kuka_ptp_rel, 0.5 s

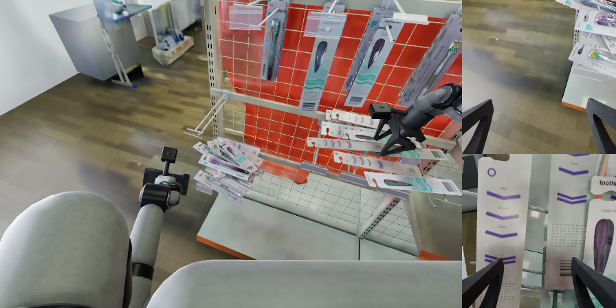R joints -23 59 -11 -90 -9 8 -85, 539 -370 850, 6 31 -95, 99 -15 1, 62. L joints 18 16 2 -114 -3 45 -3, 538 271 693, 74 11 -66, -3 -98 -21, 89. Torso joints 707. Base. Camera 62 60 1305, 69 0 -72, 1 -100 0

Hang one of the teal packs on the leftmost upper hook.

R: GRIP(63.4)
SET_base({forward -0.9, left -24.6, turn_left -0.71})
